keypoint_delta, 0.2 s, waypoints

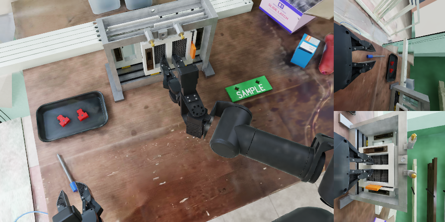R 11 667 520, -30 17 94, 95 0 31, 21. L -251 721 126, -51 46 73, 82 0 57, 37. Camera 783, 0 89 45, 100 0 0

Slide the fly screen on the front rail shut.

R516501504505500501496500499 L500500500496500497503500502
